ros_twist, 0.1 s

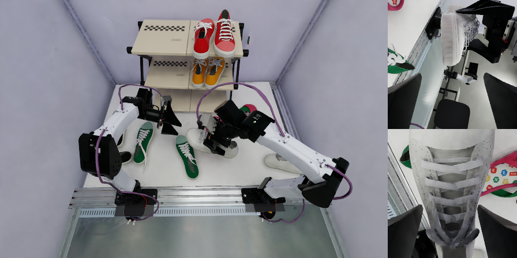R 186 -71 208, 17 52 -84, 94 -34 -1, 79. L 250 94 232, -12 -96 -27, -7 -26 96, 88. Camera -113 16 849, 50 1 -86, -1 -100 -1

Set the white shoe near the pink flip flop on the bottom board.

right_twist: {linear: {x: 0.000, y: 0.000, z: 0.000}, angular: {x: 0.00, y: 0.00, z: 0.00}}
right_gripper: {position: 0.039}
left_twist: {linear: {x: -0.039, y: -0.054, z: -0.003}, angular: {x: -0.02, y: -0.06, z: 0.01}}
left_gripper: {position: 0.088}
